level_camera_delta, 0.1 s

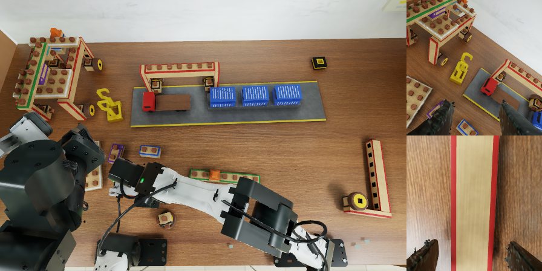R -182 761 108, -28 96 2, 5 -1 100, 54. L -250 428 166, -29 48 83, 81 -33 48, 38. Camera 785, -1 93 36, 100 1 0

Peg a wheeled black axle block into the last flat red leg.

R506506500500501497499 L500500500500500500501
